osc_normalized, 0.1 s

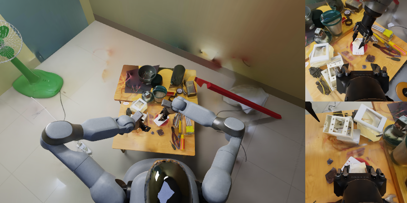R 545 -17 62, 9 40 -91, 97 -25 -1, 56. L 447 80 164, 32 -38 -87, -75 -66 1, 75. Camera -20 40 1352, 48 0 -88, -2 -100 -1

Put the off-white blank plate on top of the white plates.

[-0.005, -0.012, 0.002, 0.003, 0.001, -0.011, 0.70, 0.000, 0.000, 0.000, 0.000, 0.000, 0.000, -0.47]
